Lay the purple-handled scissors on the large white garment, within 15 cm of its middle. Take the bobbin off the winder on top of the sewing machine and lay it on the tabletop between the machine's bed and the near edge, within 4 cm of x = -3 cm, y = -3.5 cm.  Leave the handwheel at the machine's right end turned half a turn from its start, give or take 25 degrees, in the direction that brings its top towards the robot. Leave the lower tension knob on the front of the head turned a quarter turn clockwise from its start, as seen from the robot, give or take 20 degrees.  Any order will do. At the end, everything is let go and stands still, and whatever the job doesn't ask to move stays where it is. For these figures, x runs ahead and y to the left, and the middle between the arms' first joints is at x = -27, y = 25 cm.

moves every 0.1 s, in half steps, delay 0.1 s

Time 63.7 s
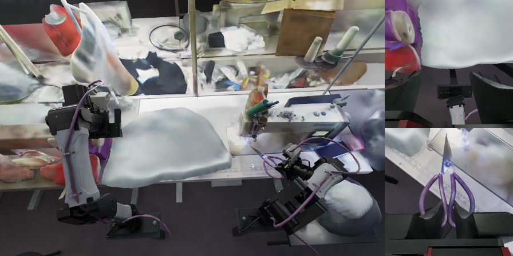C557 R585706330447558562574496568019 L419657345499587549600500503087

R427504487490492509490
R428506492489496511490
R424506497489496511490
R406502496488494512490
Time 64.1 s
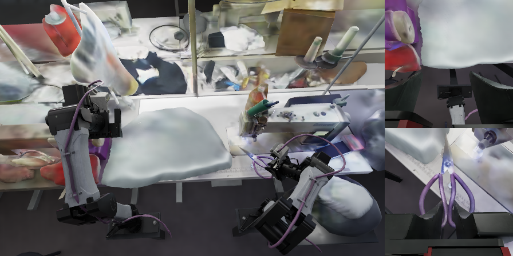C557 R573703330443558558568493573019 L419657345499587549600500503087

R432508491484500513490
R435518495479506515490
R433524505478506511490
R419526508476506510490
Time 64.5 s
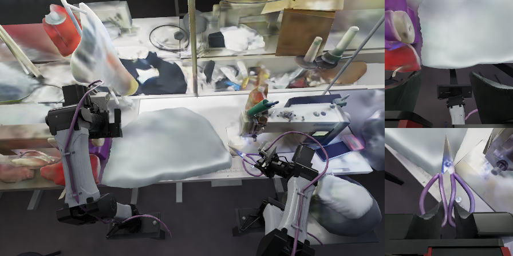C557 R563701332439555557564491576019 L419657345499587549600500503087

R444528499474512511490
R451534504471518507490
R447534517477518503490
R435532525480516501490
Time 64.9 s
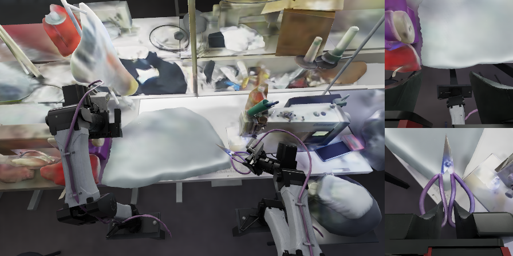C557 R550699334435553554561494579019 L419657345499587549600500503087

R460538518479520498490
R464542524478522495490
R457540532483520493490
R441534538487518495490
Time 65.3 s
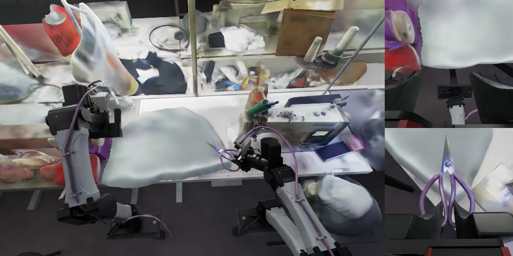C557 R539700337434554552561499579019 L419657345499587549600500503087

R464530530490518494490
R462524534492518492490
R451510545500516494490
R434506549502514494490
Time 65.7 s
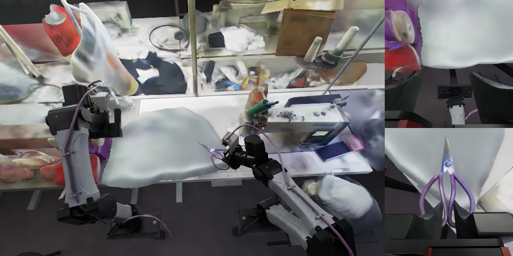C557 R527705340435558549562503578019 L419657345499587549600500503087

R454498544504514495490
R452494547504516495490
R442492552506514496490
R427492556506512496490
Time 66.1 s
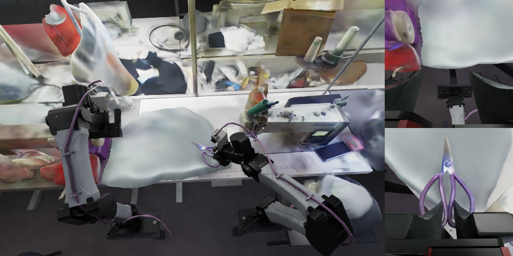C557 R519705344436559549563503578019 L419657345499587549600500503087

R449496546506512496490
R449496546506512496490
R439494548508512497490
R421492554509510499490
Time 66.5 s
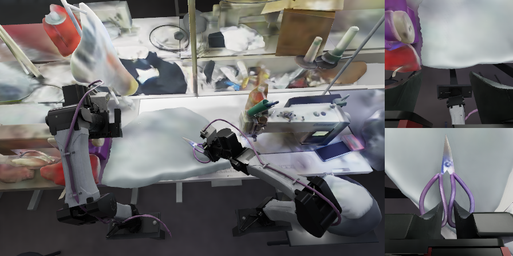C557 R507705350437560549563503577019 L419657345499587549600500503087

R442496545507510499490
R443498544508512497490
R435496547508512497490
R420494551510510498490
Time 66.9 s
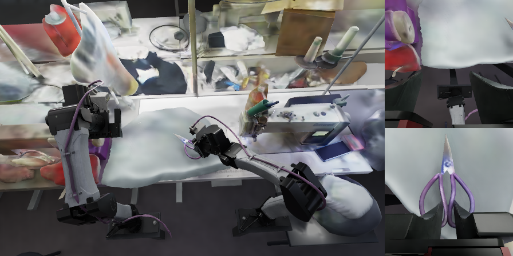C557 R498705354437560550564503577019 L419657345499587549600500503087

R440496545507510499490
R443510544509510499490
R441520543509510499490
R441526538508510497490
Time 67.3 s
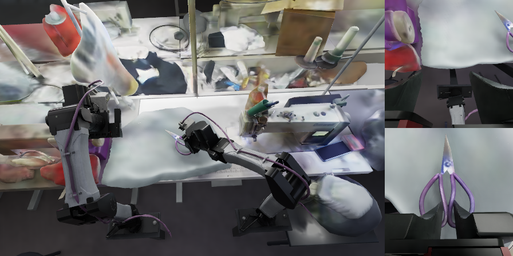C557 R486706360436558550564503577019 L419657345499587549600500503087

R455534529506510496490
R465530527509510499490
R472528525509510499490
R477528523508508497490
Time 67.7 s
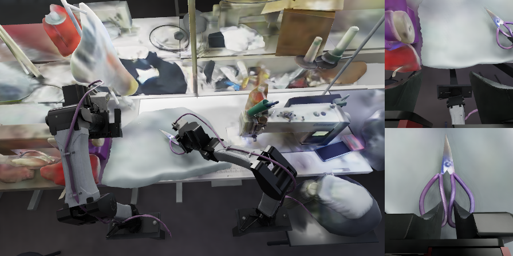C557 R480711362436558551564503577019 L419657345499587549600500503087

R481526520508508497490
R481518520508508497490
R485516515508508497490
R488518514507508499490
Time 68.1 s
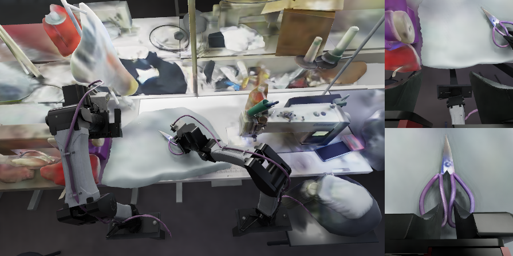C557 R478714362436558551564503577019 L419657345499587549600500503087

R491520516507508499490
R495526513506508496490
R499528508505508493490
R501526509505508493490
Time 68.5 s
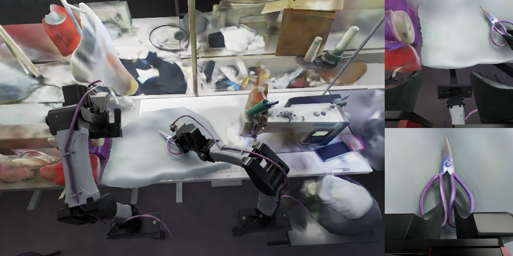C557 R477715363435556552564503577019 L419657345499587549600500503087

R501522507505508493490
R501522507505508493490
R501524507505508493490
R501524507505508493490
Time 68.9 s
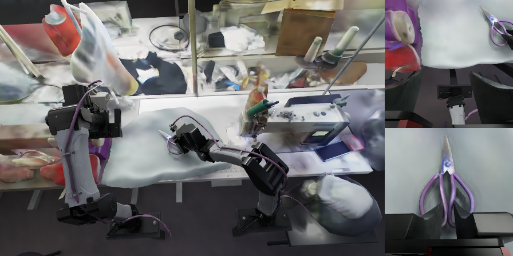C557 R477715364436556552564503576019 L419657345499587549600500503087

R503522503502506494490
R506514502502504496490
R506508502
R506508500
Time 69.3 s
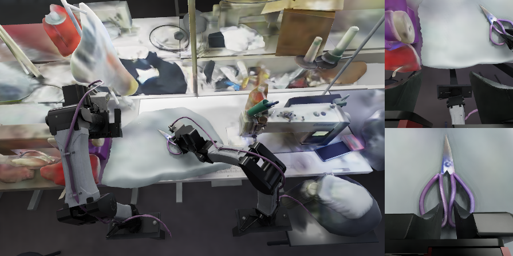C557 R477716365438556555566500575019 L419657345499587549600500503087

R505508498
R503508497
R503506497
R501506498
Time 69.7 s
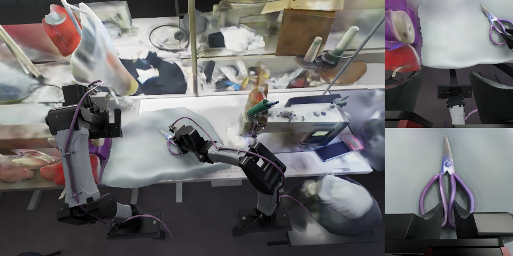C557 R477717365438556555567500574019 L419657345499587549600500503087

R501504498
R501504498
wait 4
R501502498500500500518
R500502500500500500518
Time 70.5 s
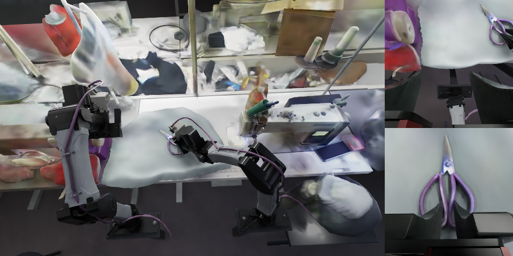C557 R477717365438556555567500574020 L419657345499587549600500503087

R500502500500500500516
hold
hold
hold
